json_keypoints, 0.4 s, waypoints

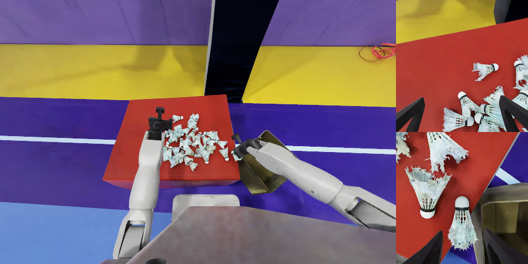R 437 -201 98, 20 12 -97, 53 -85 0, 47. L 608 286 215, 80 7 -60, -3 -99 -16, 89. Base. Camera 161 59 937, 45 0 -90, 0 -100 0
{"right": {"points": [413.1, -215.6, 214.4, 419.6, -172.5, 97.6, 455.1, -229.8, 97.9]}, "left": {"points": [512.7, 277.8, 287.3, 606.7, 232.1, 206.9, 610.2, 339.9, 223.9]}, "base": [0.0, 0.0, 0.000]}

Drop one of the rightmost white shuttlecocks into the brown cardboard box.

{"right": {"points": [413.9, -204.2, 167.4, 419.7, -159.6, 51.0, 456.4, -216.8, 50.8]}}
